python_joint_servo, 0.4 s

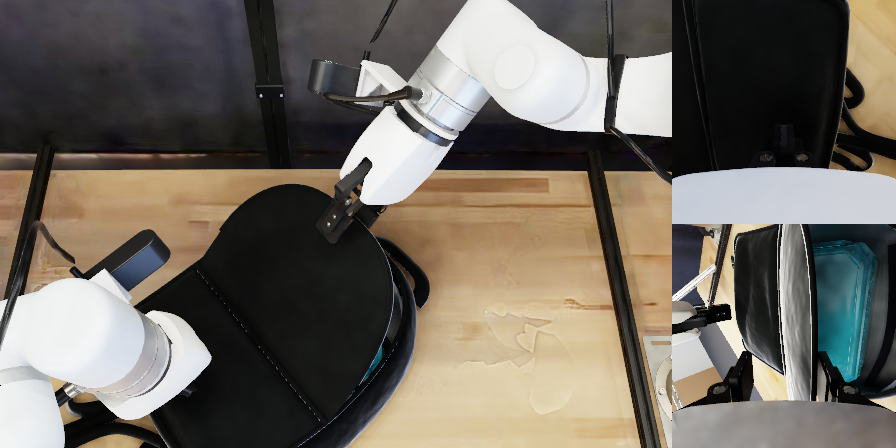R joints 22 -3 -51 58 51 55 -9, 149 -33 248, -45 55 -71, 43 -56 -71, 51. L joints 61 -40 -60 39 -36 59 -103, -13 159 167, 7 -10 -99, -61 78 -12, 0. Camera -192 -15 950, 44 -1 -90, -2 -100 1
right.servo_j([0.376, -0.047, -0.895, 1.017, 0.895, 0.956, -0.152])
right.gripper.move(0.051)
left.servo_j([1.073, -0.697, -1.042, 0.679, -0.622, 1.038, -1.799])
left.gripper.move(0.000)

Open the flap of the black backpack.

right.servo_j([0.430, 0.067, -0.797, 1.286, 0.769, 1.009, 0.155])
right.gripper.move(0.056)
